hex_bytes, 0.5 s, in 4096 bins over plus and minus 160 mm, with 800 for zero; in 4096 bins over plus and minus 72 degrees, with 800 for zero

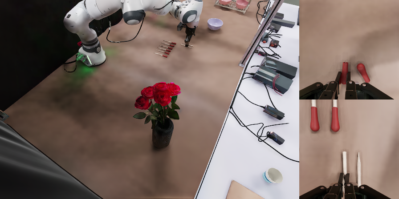R 306 850 1122, -1 100 0, 46 0 89, 5. L 354 848 1392, -1 100 0, -68 -1 73, 12. Camera 869, 0 83 56, 100 0 0

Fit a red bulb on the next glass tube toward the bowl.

9B287E48E7C66EEA9AFFC8EA8384A36F9884773FFF
